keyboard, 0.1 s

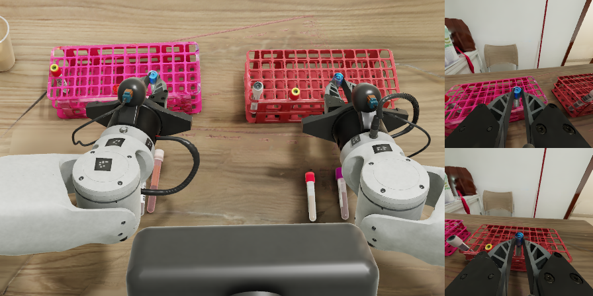R 190 734 499, -9 37 93, 100 -1 10, 14. L -95 735 504, 12 37 92, 99 0 -13, 15. Camera 852, 1 89 46, 100 -2 0

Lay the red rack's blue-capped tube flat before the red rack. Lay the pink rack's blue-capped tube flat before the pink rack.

R> a1 r16 s1 x8 L> r17 s1 x15
